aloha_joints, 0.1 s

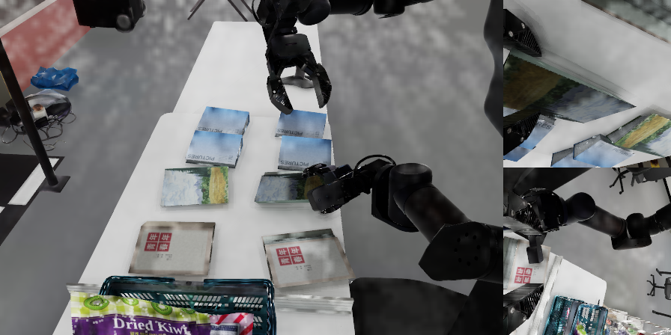R joints -40 -56 39 -112 -27 19 82, 353 -108 341, -29 74 -60, 93 37 0, 68. L joints 156 168 95 -88 115 -27 31, 306 -190 35, 43 -58 -69, 40 -57 72, 73. Camera 443 616 764, 2 -78 -63, -100 -3 0
[2.731, 2.932, 1.664, -1.529, 2.005, -0.470, 0.537, 0.74, -0.693, -0.981, 0.675, -1.954, -0.473, 0.340, 1.428, 0.68]

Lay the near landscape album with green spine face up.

[2.729, 2.911, 1.657, -1.587, 2.009, -0.497, 0.638, 0.75, -0.693, -0.981, 0.675, -1.954, -0.473, 0.340, 1.428, 0.70]
